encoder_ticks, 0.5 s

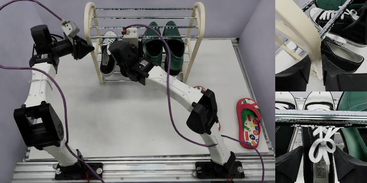R joints 51 128 127 -32 47 23, 451 79 256, 93 0 -37, 1 -100 2, 62. L joints 11 96 85 -12 64 23, 457 244 307, 56 -81 -17, -83 -56 -3, 19. Camera -144 44 952, 50 0 -87, -1 -100 -1
2633,3500,3495,1688,2582,2314,62,2171,3142,3021,1910,2781,2310,19

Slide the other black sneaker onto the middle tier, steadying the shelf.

2627,3512,3501,1715,2565,2302,21,2171,3142,3021,1910,2781,2310,0
